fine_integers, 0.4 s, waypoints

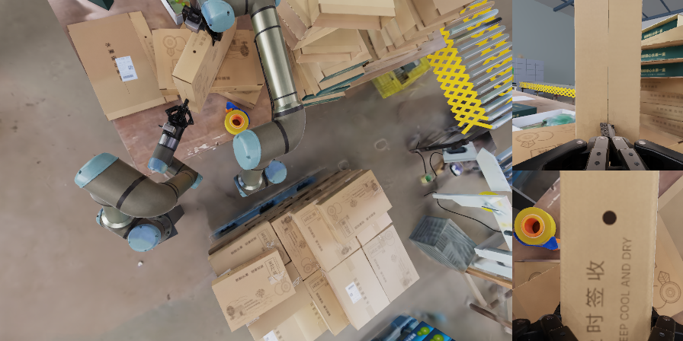R 604 -238 715, 1 -1 -100, 74 68 0, 74. L 452 -80 572, 67 -74 1, -74 -67 3, 0. Camera 79 -13 1509, -3 -22 -97, -43 -88 21
60372,-23752,71547,12591,28657,-77,7355,45154,-7955,57201,17183,-7252,17145,0

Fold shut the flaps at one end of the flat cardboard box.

60446,-23742,71197,12636,28776,-55,5021,45422,-8311,57074,17202,-7279,17111,0
